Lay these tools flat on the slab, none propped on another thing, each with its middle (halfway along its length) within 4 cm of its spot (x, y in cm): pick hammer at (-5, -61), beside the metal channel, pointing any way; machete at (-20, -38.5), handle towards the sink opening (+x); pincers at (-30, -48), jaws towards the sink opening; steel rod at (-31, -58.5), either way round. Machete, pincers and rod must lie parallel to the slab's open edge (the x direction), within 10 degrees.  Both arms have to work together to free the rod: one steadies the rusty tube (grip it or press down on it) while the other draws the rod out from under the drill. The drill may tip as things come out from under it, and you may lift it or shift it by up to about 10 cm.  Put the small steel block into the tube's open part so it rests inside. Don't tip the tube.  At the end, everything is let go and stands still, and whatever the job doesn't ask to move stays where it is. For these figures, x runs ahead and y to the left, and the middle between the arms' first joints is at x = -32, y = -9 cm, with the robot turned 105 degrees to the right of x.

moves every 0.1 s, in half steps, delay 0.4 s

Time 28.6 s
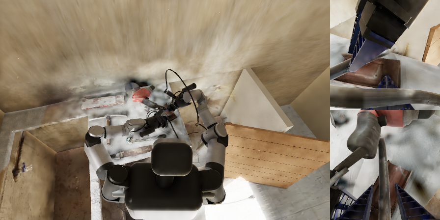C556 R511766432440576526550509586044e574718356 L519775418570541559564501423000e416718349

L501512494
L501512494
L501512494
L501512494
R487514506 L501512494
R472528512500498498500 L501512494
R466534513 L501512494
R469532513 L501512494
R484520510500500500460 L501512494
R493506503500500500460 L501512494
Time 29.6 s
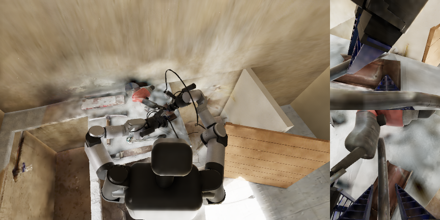C556 R508769433441576526549509587044e572719356 L519775418570541559564501423000e416719349

R498496502500500502469 L501512494
R498498502500500502478 L499512494
R498498502500500500478 L499512494
R498498502502500500478 L501512494
R509486497 L501512494
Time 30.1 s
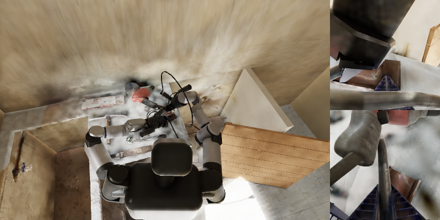C556 R505773435441577525549509587022e566719357 L519775418570541559564501423000e416719349

R520474491 L499512494
R528466488 L499512494
R529466486 L501512494
R531464485 L501512494
R531464483 L499512494
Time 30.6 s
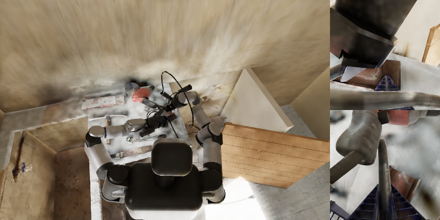C556 R507771434441577526549509587022e569719357 L519775418570541559564501423000e416719349

R540460480 L499512496
R544460477 L499512496
R549460475 L499512496
R549462473 L499512496
R544470477 L499512496
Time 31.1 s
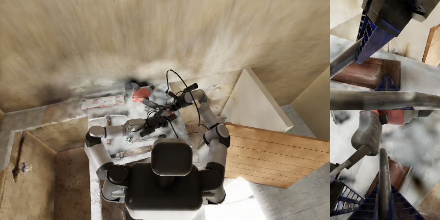C556 R516763430441576525549509587022e580718354 L520775418570541559564501423000e416719349

R538478480 L499512496
R516488486 L499512496
R505494497 L499512496
R496496497 L499512496
R496496497 L499512496
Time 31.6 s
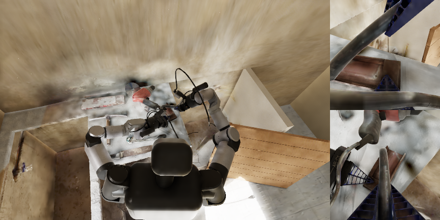C556 R528756424441576526549508587022e590716351 L520775418570541559564501423000e416719349

R498496498 L499512496
R498498500 L499512496
Re496508501 L499512496
L499512496
L499512496
L499512496
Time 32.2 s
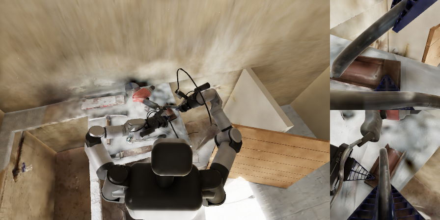C556 R528755423441576526549508587022e592716350 L520775418570541559564501423000e416719349

L499512496
L499512496
L499512496
L499512496
L499512496
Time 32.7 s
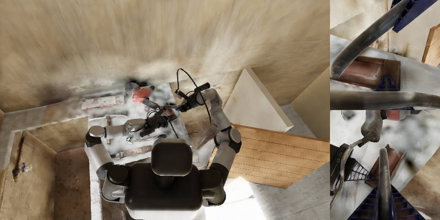C556 R528755423440576526548509587022e592717350 L520775418570541559564501423000e416719349

L499512496
R500476500 L501498496
R498452500 L502486498500500500500
R486412498 L488480488
R482390497 L473476477
R453398490512482498490 L450468458
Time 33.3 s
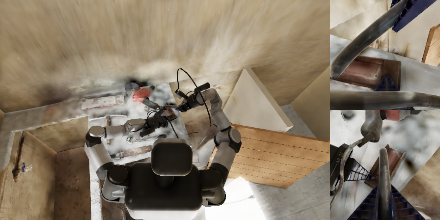C556 R529754423441577525548509587022e591715350 L520775418570541558564500423000e415718348

R428424480521462495490 L437462441
R396462465527446494490 L420456432
R382482463534440493490 L415452425
R383510459527448496490 L406456428498500500540
R395524461518462499490 L404460432495498503540
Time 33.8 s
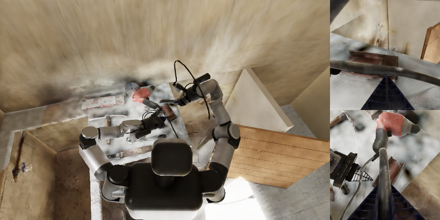C556 R519733421439576523536501593022e584707353 L510768410570541559564501423000e406711341

R405548462510474500490 L396466439491494507540
R405560460506478501490 L396466443491492509540
R409568461504480501490 L393468448491490509540
R411570461504482501490 L393468450491488507540
R426572470504484501490e456552499 L379466446489488508529e489476354
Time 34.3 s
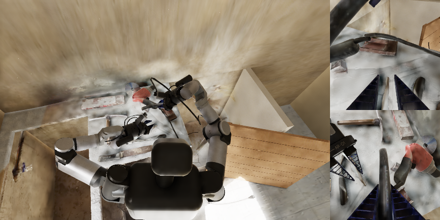C556 R491736411433573513497480598022e573709357 L484758394567545559566500425044e390697319

R441572478502486500490e460550496 L356458438488486510514e497484331
R468572497 L336454425486484510500e504496314
R490576511500500498490 L330442414485486508500e513508308
R509574518503506484490 L334438410485486506500e521520319
R516566515504508472490 L348436415489488502500e529526347
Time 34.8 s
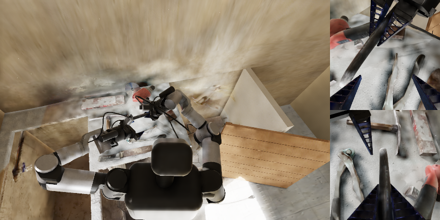C556 R471753403431573504482477596022e563719357 L462755386557555561573501431103e386688293

R514556514507508469490 L389450446496490501500e524522403
R514560512505506466490 L427474474497492504500
R509550509504506472490 L459488487
R507542509504506476490 L473490494500496502500
R506526503502502486514 L488494498
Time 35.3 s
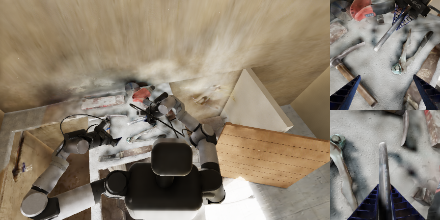C556 R472770407443582510482476596021e557723356 L428745370546565560580499440103e388690266

R504510501499500496512 L496496499
R504504499498500498510
hold
hold
hold
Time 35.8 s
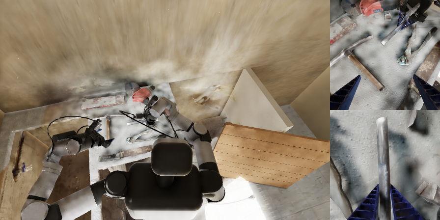C556 R473778409457589513482477595032e549720356 L422744368544566561581500442103e390691261

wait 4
R504478499500500500507
R509456497500500500507
R509444509502504502534
R509448518502510502530
R507466519505536509518
